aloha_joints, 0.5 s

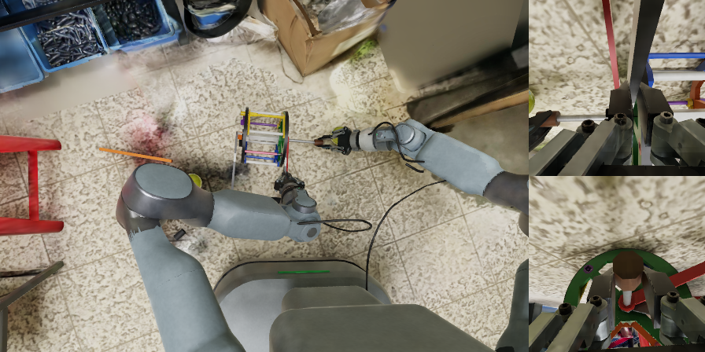R joints -5 54 -81 61 -133 -13 33, 456 -82 97, 5 70 -71, -100 8 1, 22. L joints 2 -64 91 -106 67 16 68, 348 45 135, 45 -2 -89, 9 100 3, 7. Camera 293 200 1105, 5 -9 -100, -1 -100 9
[0.038, -1.118, 1.587, -1.856, 1.170, 0.286, 1.190, 0.07, -0.086, 0.943, -1.417, 1.059, -2.313, -0.225, 0.568, 0.22]

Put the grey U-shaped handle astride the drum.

[0.038, -1.118, 1.588, -1.856, 1.171, 0.286, 1.188, 0.00, -0.077, 0.986, -1.431, 1.068, -2.290, -0.195, 0.536, 0.00]
